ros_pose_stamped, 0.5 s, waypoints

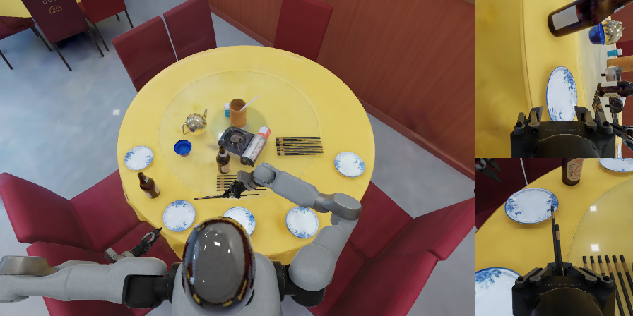R 448 38 87, 0 65 -76, 100 -2 -1, 12. L 274 344 77, 73 -42 -53, 38 -40 84, 57. Camera -95 -38 1352, 52 0 -86, -2 -100 -1
right_pose: {position: {x: 0.4485, y: 0.0377, z: 0.0867}, orientation: {x: -0.672, y: -0.655, z: -0.243, w: 0.246}}
right_gripper: {position: 0.0117}
left_pose: {position: {x: 0.2743, y: 0.3438, z: 0.0774}, orientation: {x: 0.791, y: 0.376, z: 0.272, w: 0.398}}
left_gripper: {position: 0.0565}

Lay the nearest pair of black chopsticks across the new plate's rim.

right_pose: {position: {x: 0.3934, y: 0.2111, z: 0.0845}, orientation: {x: -0.628, y: -0.697, z: -0.227, w: 0.262}}
right_gripper: {position: 0.0000}
left_pose: {position: {x: 0.2766, y: 0.3482, z: 0.1123}, orientation: {x: 0.867, y: 0.158, z: 0.394, w: 0.262}}
left_gripper: {position: 0.1015}
